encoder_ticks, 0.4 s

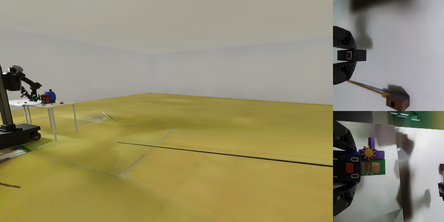R joints -49 -26 73 -116 -36 69 15, 325 82 114, 7 49 -87, 99 -10 2, 62. L joints -47 71 -82 -87 -81 -18 -22, 465 444 39, 49 4 -87, -9 100 0, 22. Camera -1644 -3842 562, 90 38 -21, 39 -92 0
1495,1751,2884,730,1633,2838,2218,62,1508,2860,1120,1057,1126,1841,1797,22

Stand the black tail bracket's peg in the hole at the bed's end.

1495,1751,2884,730,1633,2838,2218,21,1480,2856,1138,1085,1194,1772,1805,0
